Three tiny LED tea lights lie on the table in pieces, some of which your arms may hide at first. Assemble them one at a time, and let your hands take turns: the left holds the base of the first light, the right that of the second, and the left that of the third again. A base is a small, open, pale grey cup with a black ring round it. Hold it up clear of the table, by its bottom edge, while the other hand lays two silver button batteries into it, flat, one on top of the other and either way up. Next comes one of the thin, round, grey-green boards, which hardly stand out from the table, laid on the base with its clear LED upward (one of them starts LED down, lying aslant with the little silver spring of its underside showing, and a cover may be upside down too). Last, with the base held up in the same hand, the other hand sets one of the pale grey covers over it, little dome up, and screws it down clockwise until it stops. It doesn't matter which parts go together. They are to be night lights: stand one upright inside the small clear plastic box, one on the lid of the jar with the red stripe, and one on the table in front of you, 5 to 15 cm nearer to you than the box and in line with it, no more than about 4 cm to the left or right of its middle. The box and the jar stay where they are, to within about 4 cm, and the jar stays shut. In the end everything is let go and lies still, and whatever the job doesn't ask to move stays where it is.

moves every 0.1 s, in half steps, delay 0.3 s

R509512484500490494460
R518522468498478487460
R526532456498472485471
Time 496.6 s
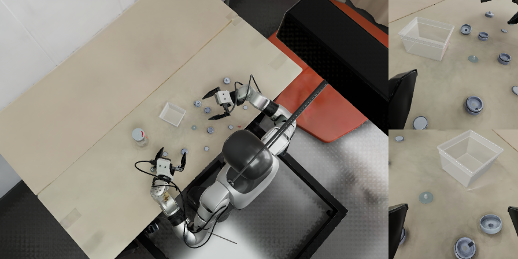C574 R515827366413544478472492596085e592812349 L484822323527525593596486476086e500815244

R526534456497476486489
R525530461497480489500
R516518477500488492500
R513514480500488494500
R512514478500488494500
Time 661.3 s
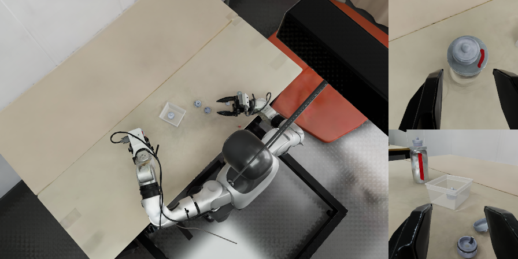C574 R526826368401491495495501600043e599815337 L450810331472571565593503537041e475775260

L508488488
L509496487
L507500493
L506502497
L503502497
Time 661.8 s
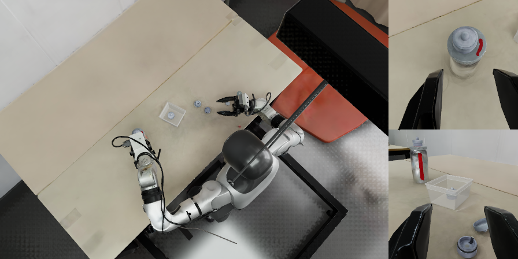C574 R526826368401491495495501600043e599815337 L452809327471571565593503537041e477774256

L503502497
L501504499
L501504499
hold
hold
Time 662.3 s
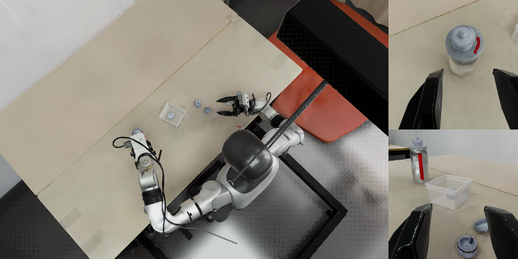C574 R526826368401491495495501600043e599815337 L452809327472570565593503537041e477774255

hold
R499506501501494487500
R496512504504486474500
R492518506507482466500
R489520506508480464500
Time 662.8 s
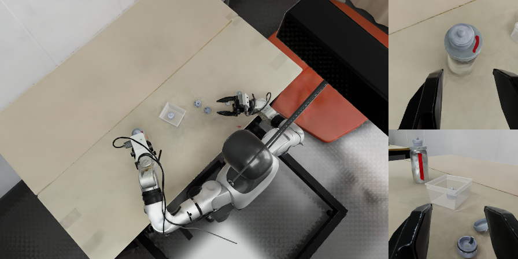C574 R526826368400492495495501600043e599815338 L453809327473571565593502537041e477774255

R489524506507482463500
R489526506507482463500
R490526508507482463500
R492528509507482463500
R498520509504488474500
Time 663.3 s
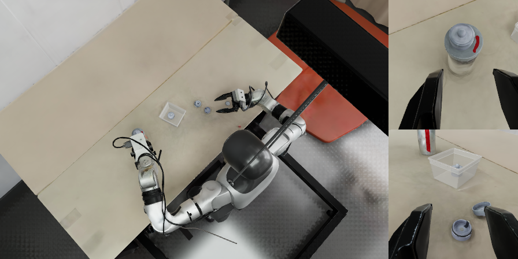C574 R525830371403517483482498598043e599809345 L453809327472571565593502537041e477774255

R499522507503490476500
R499518510503490476500
R498516511504490474500
R498516511506490476500
R498518511506490476500
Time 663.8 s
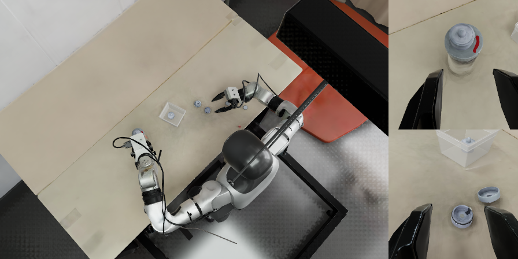C574 R523834372411537473470499595043e596805352 L453809327472571565593502537041e477774255

R499518513506490476500
R502512513503494481500
R505506510502498489500
R503500508
R500496508
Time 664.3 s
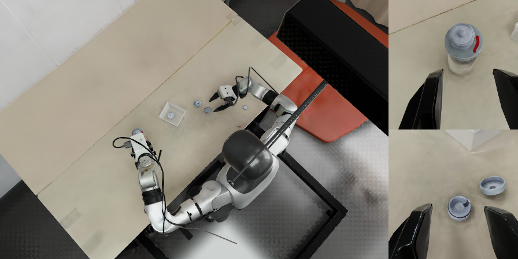C574 R521837373422552467462501592043e591803356 L453809327472571565593502537041e477774255

R499494507
R499494507
R500494506
R499496504
R499496504
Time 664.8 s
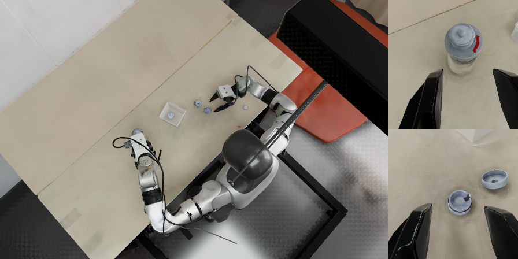C574 R522838373424555466461502592043e590802357 L453809327472571565593502537041e477774255

hold
hold
hold
hold
R487512494
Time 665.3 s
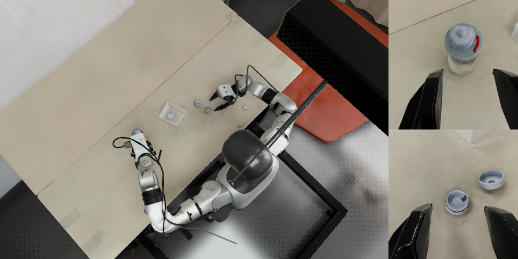C574 R522837374424555467461502592043e590802357 L453809327472571565593502537041e477774255

R473524489
R471532487
R478536488
R488530492
R491526492
R496516496
R496512496
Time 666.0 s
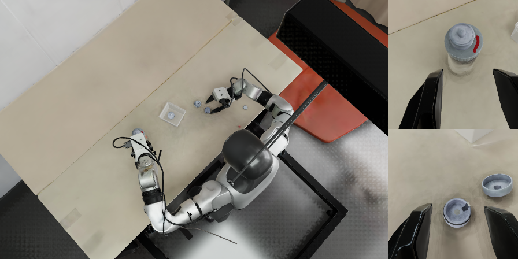C574 R517842372424555467462502592043e587805357 L453809327472571565593502537041e477774255

R497506497501500501460
R497504494500500503460
R497502494499498501470
R500502494500498500479
R500504494499498499479
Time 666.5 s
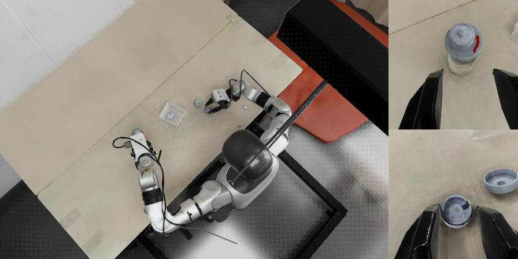C574 R517845372423556468462501592026e585806357 L453809327472571565593502537041e477774255

R500504494499498499479
R500490494
R500478494
R489454479
R474434463
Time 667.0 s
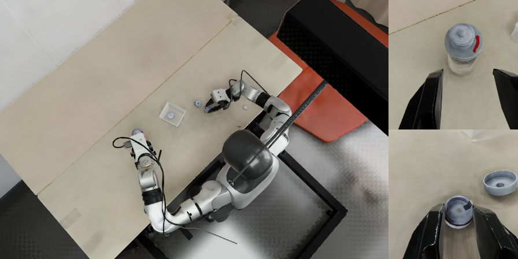C574 R517845372423555468462501592022e586806357 L453809327473571565593502537041e477774255

R465424452
R464426448
R474448466
R489474482
R499492499
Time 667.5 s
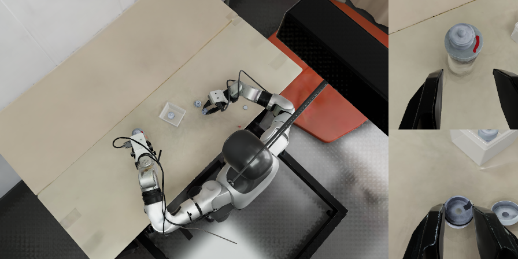C574 R513835366424556467461501592022e588803358 L453809327472571565593502537041e477774255

R499492501
R499494501
R499494501
R499496501
hold
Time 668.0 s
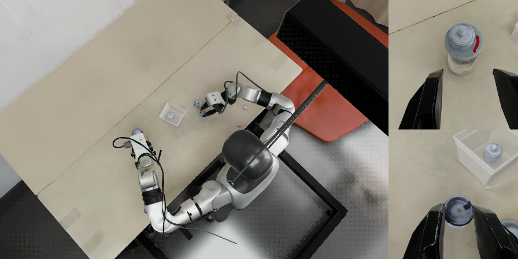C574 R511830363424556467461502592022e587801359 L453809327473571565593502537041e477774255

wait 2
R489490482 L513504504511510499500
R477482463 L526510507524522497500
R466474442 L536508514531528499500
R460472431 L544502526535530500500
R472482445 L535502521526524502500
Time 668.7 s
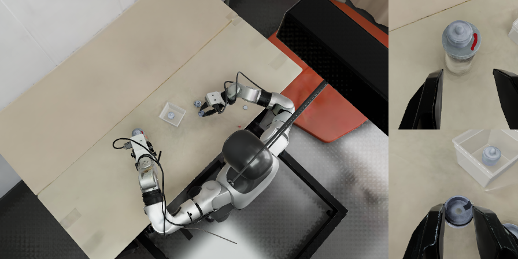C574 R510829362424556467462501592022e587801359 L454811326475570568594499535041e478774254

R475486442 L536504517524522500500
R469484439 L539508514525524499500
R473484446 L534510510521520498500
R490496472 L537510512525522499500
R501506490 L546514515530526497500
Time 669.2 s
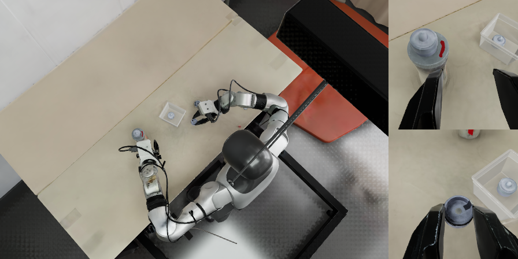C574 R502823350423555468462501592022e581802361 L461813329490554583598492517041e481772250

R498504496 L552518515532530497500
R498502496 L552514515532530497500
R498502496 L549514512532530497500
R498502496 L550516510534530498500
L549518509534530498500
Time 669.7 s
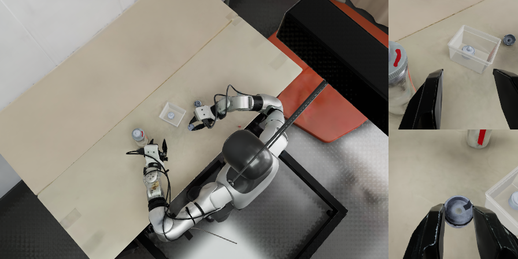C574 R500821345423556468462501592022e577803361 L470816332508535593599487497041e480778250

L551520509531530499500
L553520507531532499500
L551520506531530499500
L547518505528528499500
L540516504525524499500
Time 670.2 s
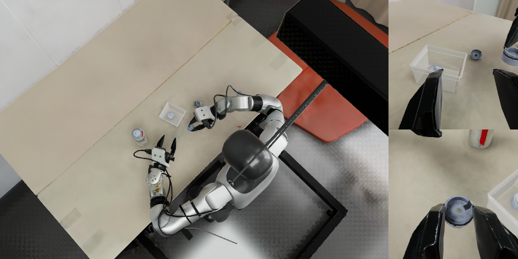C574 R499821344424556467461502592022e576803361 L481819336529510595595488472041e479792254

L536516503520522499500
L523510499511514499500
L520508499508510500500
L523506499508512500500
L523506502511512499500
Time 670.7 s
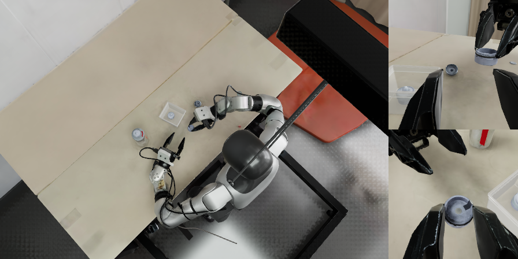C574 R499821344424556467461502592022e576803361 L489823338546490588588494453041e481805260

L524506500511512499500
L523504502511512499500
L521504503510512498500
L514500502507508498500
L507498501504504498500
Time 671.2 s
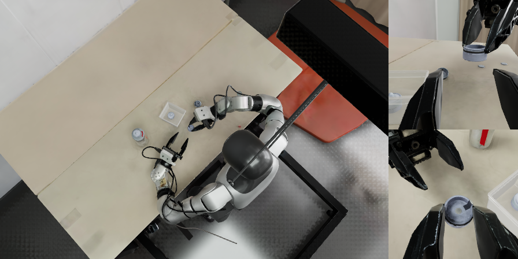C574 R499821344424556467461502592022e576803361 L493824338552484584585497447041e482810264

L506496500
L506496500
L507494501
L507494501
L508496500
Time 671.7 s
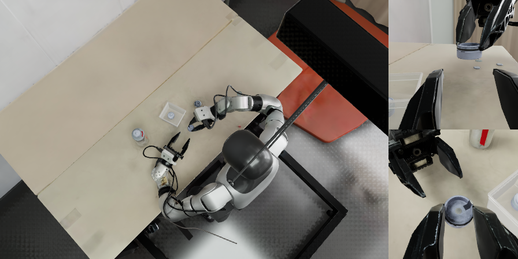C574 R499821344424556467461502592022e576803361 L494825339555481581583499444041e483812266

L507498498
L504500498
hold
hold
hold
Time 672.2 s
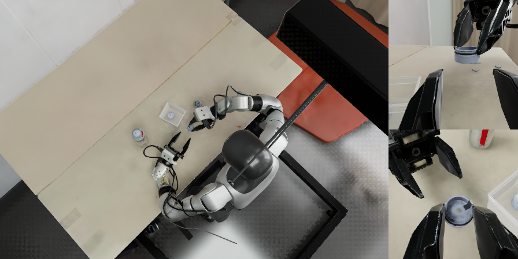C574 R499821344424556467461502592022e576803361 L495824339556480581582499443041e483812266

L508500510
L515500519
L521500525
L521502522
L518502519
L512502511
L510502509
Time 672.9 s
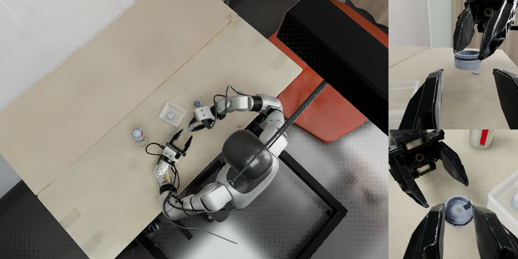C574 R499821344424556467461502592022e576803361 L497824341555479581582499443041e483812268

L512502511
L513502515
L513502515
L510502509
L506504505
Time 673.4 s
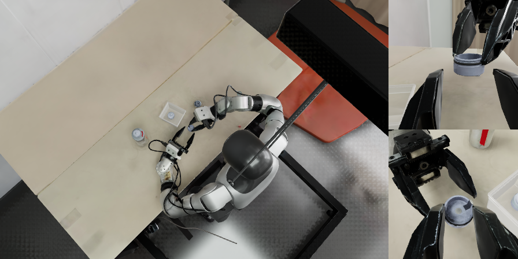C574 R499821344424556467461502592022e576803361 L500824344555479581582499443041e484813269

L504502501
hold
hold
hold
L501500501500500500460
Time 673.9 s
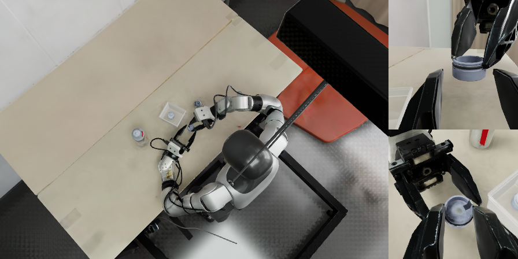C574 R499821344424556467461502592022e576803361 L501824346555480581582498443041e484813270

L500500500500500500460
L500500500500500500473
L500500500500500500475
L500500500500500500475
L500500500500500500475
R500500500500500500517
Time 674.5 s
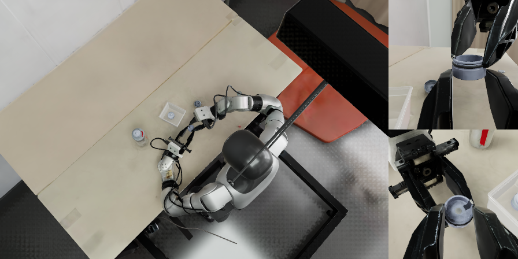C574 R499821344424556467461502592022e576803361 L501824346555480581582498443025e484813270

R500500500501502501517
R500500500501500501513
hold
hold
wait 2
R509492505
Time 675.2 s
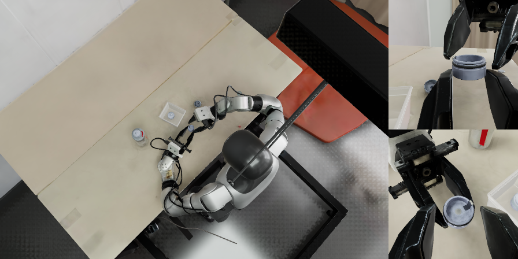C574 R499821344423555467461501592037e577803361 L501824346556480581582498443025e484813270

R517484508
R527496530499498499500
R531512550498496496500
R527520562500496497500
R519526569501494499507
R517532570503494497507
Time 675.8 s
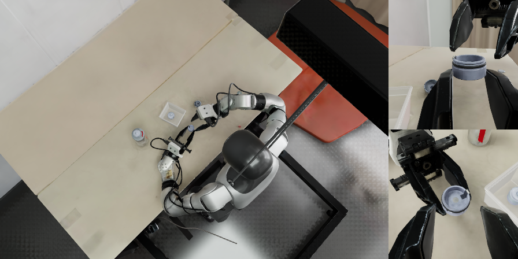C574 R503821347424556467461501592037e579802361 L501824346556480581582498443025e484813270

R516534571503494497500
R516536571504494496500
R512534573504494498500
R512532567503496497500
R508522548
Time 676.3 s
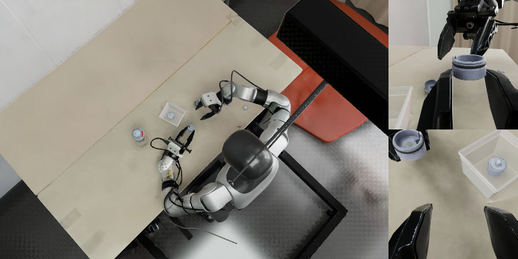C574 R507827362428559464457502590043e583800362 L501824346556480581582498443025e484813270

R507518539503498497500
R506516535
R506514535501498499500
R506512529
R504508525501498499500
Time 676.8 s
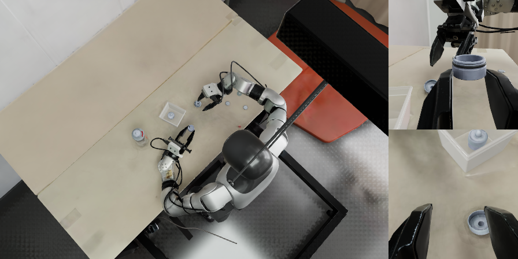C574 R509834373430561462454502589043e579800362 L501824346556480581582498443025e484813270

R502506521
R502506518
R501504517
R501504517501498501500
R501502514
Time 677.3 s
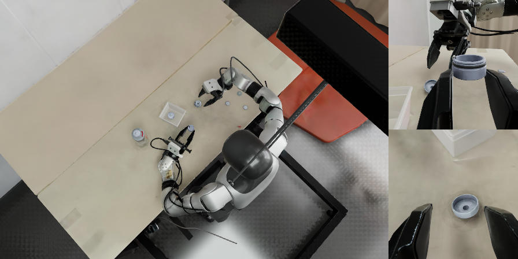C574 R511837378432562462452502588043e574800363 L501824346556480581582498443025e484813270

R500500508
R499498504
R497496503
R496496502
R497494500
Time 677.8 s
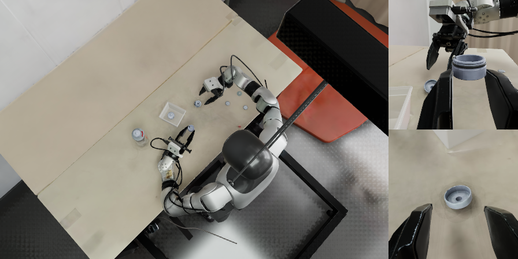C574 R511838381432562462452501588043e572800363 L501824346556480581582498443025e484813270

R497496500
R497496500
hold
hold
hold
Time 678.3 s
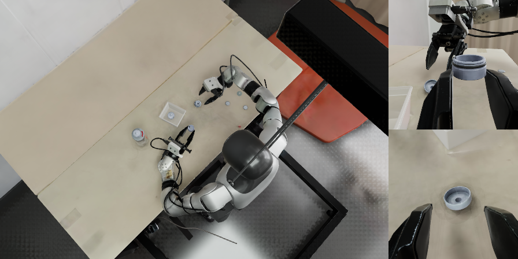C574 R511838381432562461451501587043e571800363 L501824346556480581582498443025e484813270

R488510495
R477522487
R474530484
R480532490
R487528494
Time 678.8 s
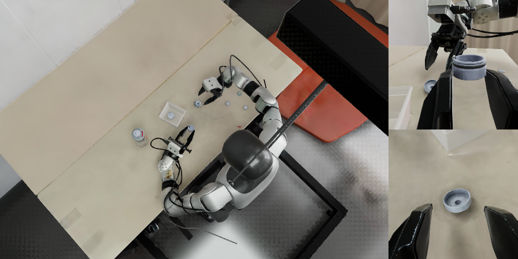C574 R510838380432562461451502587043e571801363 L501824346556480581582498443025e484813270

R491526498
R497520497
R499514499
R501508499
R501508499
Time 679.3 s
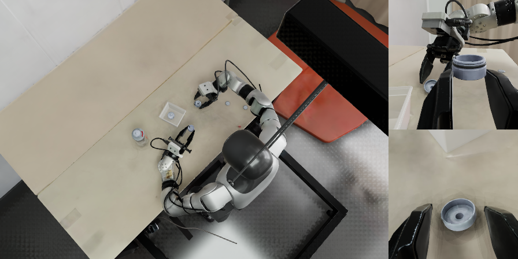C574 R506844378431561461452502588043e567803362 L501824346556480581582498443025e484813270

R500506497501500499460
R501506499500500497460
R500504497501500499471
R501504499500500497471
R501504499501500499471
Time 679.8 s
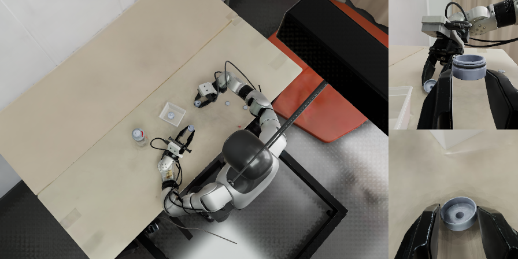C574 R506845378431562462452501588030e566803361 L501824346556480581582498443025e484813270

R503490500
R501476499
R501460499
R496448499
R494460497
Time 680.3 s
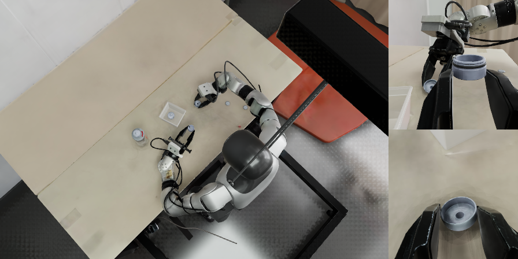C574 R506845378432563462452501588030e567803361 L501824346556480581582498443025e484813270

R494476500
R494486500
R496488502
R496490502
R496490502
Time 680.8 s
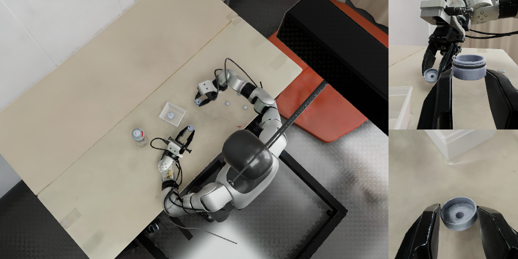C574 R506839378433564462452502588030e570801363 L501824346556480581582498443025e484813270

R497492503
R499494501
hold
hold
hold
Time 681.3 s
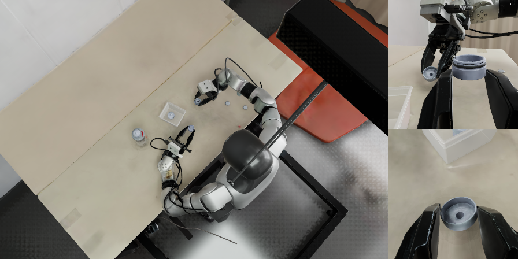C574 R506838378432563462452501588030e570801363 L501824346556480581582498443025e484813270

hold
R501500487500516497490
R502502477501532493490
R504500460501540490490
R498496449501542490490
R500496446501544490490
R503496446502544491490
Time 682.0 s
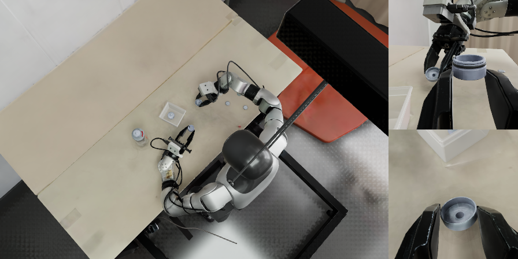C574 R506838376429565471464502593030e575802362 L501824346556480581582498443025e484813270

R508498450504546490490
R508498450502544489490
R510500471532500491490
R514504494563456493490
R507506504586426495490
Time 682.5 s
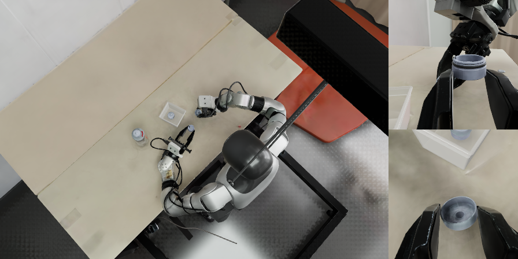C574 R506837364428569496496502600030e581806358 L501824346556480581582498443025e484813270

R492506482582412496490
R495508485583410495490
R499510486583410495490
R502512489585410496490
R502514491586412495490
